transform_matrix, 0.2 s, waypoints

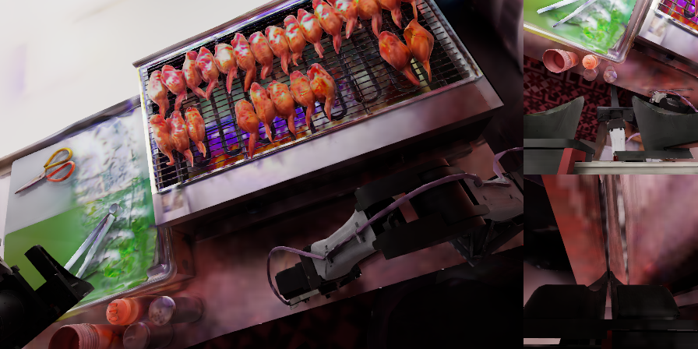R 91 -32 22, -1 -8 -100, 99 -12 0, 4. L 269 383 422, 47 1 -88, 3 -100 0, 87. Camera 12 -3 890, 44 1 -90, -54 -80 -27
right matrix: 0.120 0.993 -0.012 0.091 0.990 -0.121 -0.079 -0.032 -0.080 -0.003 -0.997 0.022; gripper: 0.004
left matrix: 0.882 0.031 0.470 0.269 0.028 -1.000 0.014 0.383 0.471 0.001 -0.882 0.422; gripper: 0.087

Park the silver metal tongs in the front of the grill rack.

right matrix: 0.133 0.991 -0.015 0.093 0.986 -0.134 -0.103 -0.043 -0.104 -0.001 -0.995 0.042; gripper: 0.000
left matrix: 0.882 0.031 0.471 0.269 0.028 -1.000 0.014 0.383 0.471 0.001 -0.882 0.422
